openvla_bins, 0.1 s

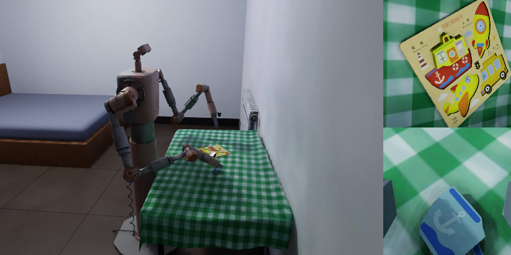R 157 227 1759, 63 39 67, 63 24 -74, 60. L 182 -18 2114, 24 95 -21, -9 -19 -98, 78. Camera 863, 0 -94 -34

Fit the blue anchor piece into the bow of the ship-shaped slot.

128 128 128 128 128 128 196 128 128 128 128 128 128 255
